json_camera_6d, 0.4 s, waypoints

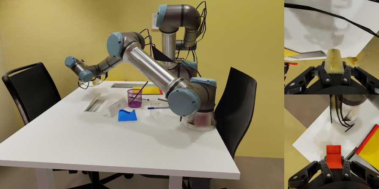R 223 -132 1715, 1 95 30, -79 19 -58, 54. L -345 -129 1595, 31 24 92, -93 -10 34, 67. Camera 443, 0 -96 -30
{"right": {"position": [0.223, -0.132, 1.715], "rotation": [0.611, 0.232, -0.757, -0.792, 0.187, -0.582], "gripper": 0.054}, "left": {"position": [-0.345, -0.129, 1.595], "rotation": [-0.176, 0.965, -0.193, -0.933, -0.101, 0.344], "gripper": 0.067}}

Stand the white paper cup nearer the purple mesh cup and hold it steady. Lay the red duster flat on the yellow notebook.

{"right": {"position": [0.084, -0.115, 1.623], "rotation": [0.611, 0.232, -0.757, -0.791, 0.187, -0.582], "gripper": 0.014}, "left": {"position": [-0.245, -0.086, 1.472], "rotation": [-0.177, 0.965, -0.191, -0.933, -0.103, 0.344], "gripper": 0.028}}
